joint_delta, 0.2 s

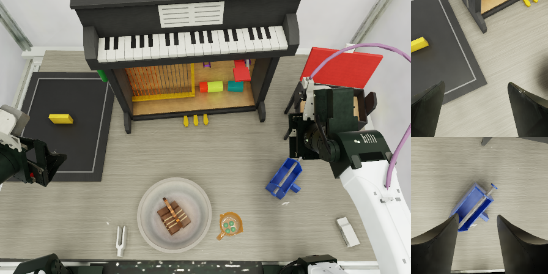R joints 6 72 67 -51 5 2, 295 -290 186, 55 -3 -84, 2 -100 5, 50. L joints 16 49 55 -42 34 22, 259 289 247, 79 -35 -50, -41 -91 0, 80. Camera 12 -44 826, 43 -2 -90, 0 -100 2

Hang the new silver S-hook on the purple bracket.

R424515533560460457500
